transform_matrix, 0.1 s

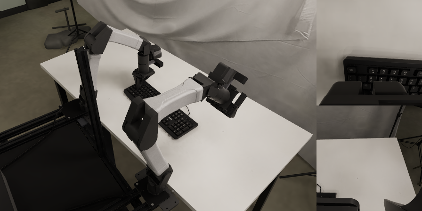R 337 -285 236, 73 0 -68, 0 -100 0, 74. L 285 252 35, -2 1 -100, 7 -100 -1, 0. Camera -349 -748 986, 45 58 -68, 79 -61 0
right matrix: 0.680 0.004 0.733 0.337 0.004 -1.000 0.001 -0.285 0.733 0.002 -0.680 0.236; gripper: 0.074
left matrix: 0.998 0.068 -0.017 0.285 0.068 -0.998 0.006 0.252 -0.017 -0.007 -1.000 0.035; gripper: 0.000

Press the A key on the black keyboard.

right matrix: 0.681 0.004 0.732 0.337 0.004 -1.000 0.001 -0.285 0.732 0.002 -0.681 0.236
left matrix: 0.992 -0.087 0.092 0.288 -0.085 -0.996 -0.030 0.204 0.094 0.022 -0.995 0.061
